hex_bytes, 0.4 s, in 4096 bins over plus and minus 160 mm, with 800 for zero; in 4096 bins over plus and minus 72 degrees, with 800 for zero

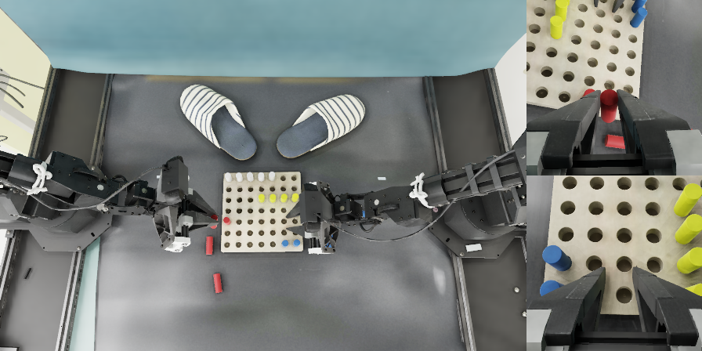R 56 754 125, -71 70 -1, -2 0 100, 21. L -117 678 121, 77 64 -7, 14 -28 -95, 12. Camera 783, -1 95 30, 100 1 0

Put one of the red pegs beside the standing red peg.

7FC805800800800800AA174B768A2484F7D695AFFF
